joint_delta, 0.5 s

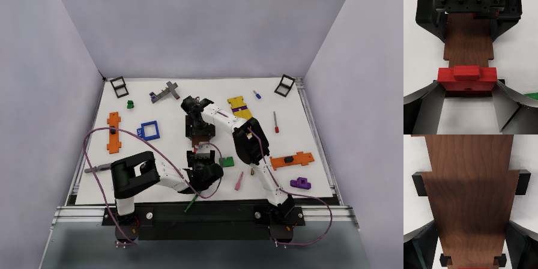R joints 42 137 116 -58 9 39, 366 11 19, 26 1 -97, 2 -100 0, 84. L joints -72 106 44 21 -67 -39, 257 9 53, 97 2 -26, 2 -100 0, 63. Camera -184 -1 961, 51 1 -86, 0 -100 -1

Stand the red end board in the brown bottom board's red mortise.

R500500500500500500459 L500511496516499501460
